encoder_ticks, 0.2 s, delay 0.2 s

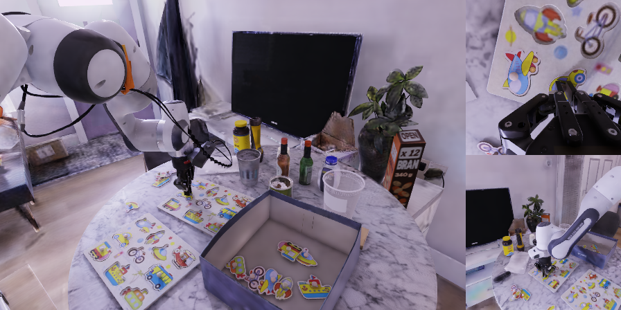R joints 8 54 15 -92 -20 144 -82, 630 243 21, 0 0 -100, -91 -41 0, 12. Camera 147 -421 599, 66 58 -48, 64 -77 -6
2134,2658,2214,1006,1815,3682,1116,12

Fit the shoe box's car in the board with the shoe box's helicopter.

2130,2633,2219,989,1820,3673,1119,30
